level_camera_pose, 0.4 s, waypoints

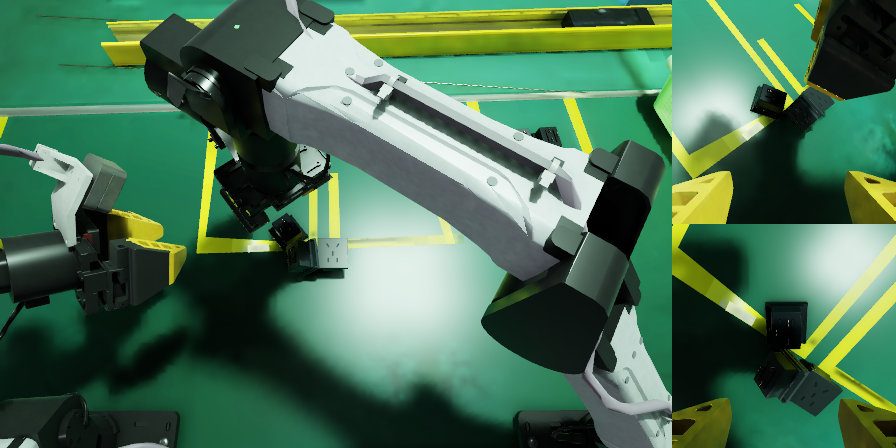R -69 433 216, -5 100 6, 79 0 62, 53. L -189 403 152, 70 58 41, 69 -42 -59, 57. Camera 563, 0 92 39, 100 0 0
R483608304495600506579500562053 L453601288570558541569458441057

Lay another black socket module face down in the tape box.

R482614305495600507579500561053 L453601288571558541569458441057
